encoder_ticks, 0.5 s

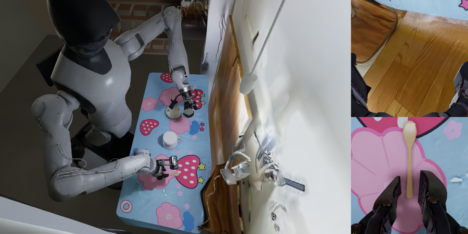R joints -6 -49 -25 -99 0 24 31, 413 -107 56, 31 29 -91, 60 -80 -5, 24. L joints -39 -17 70 -123 137 -12 -8, 403 256 190, 61 -37 -71, -6 86 -50, 121. Camera 639 -389 1117, -28 50 -82, 87 50 1
1983,1490,1767,922,2043,2326,2398,24,1600,1849,2842,650,3610,1907,1954,121

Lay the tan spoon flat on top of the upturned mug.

1925,1441,1766,1010,2043,2302,2354,24,1600,1849,2842,650,3610,1907,1954,121
